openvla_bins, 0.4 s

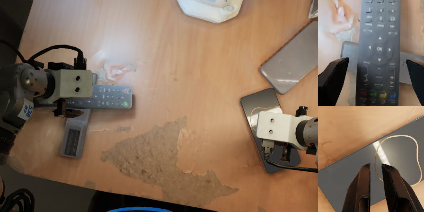R 229 57 834, -38 6 92, 16 -98 13, 13. L -161 -24 827, 44 12 89, -1 99 -13, 69. Camera 861, 2 -13 -99

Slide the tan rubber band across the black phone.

128 128 131 128 128 128 39 128 129 134 128 125 130 214
